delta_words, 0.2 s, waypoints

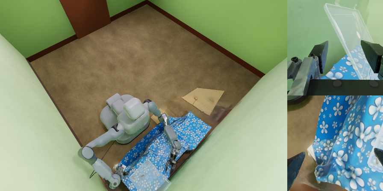R -205 1691 30, 14 94 31, 91 0 -42, 101. L 256 1673 -6, -39 -1 -92, -90 -20 38, 50. Camera 1860, 0 88 48, 100 0 0

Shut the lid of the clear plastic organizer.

R right 0 tipaway 0 close 1 L left 2 near 7 tipaway 0 close 1
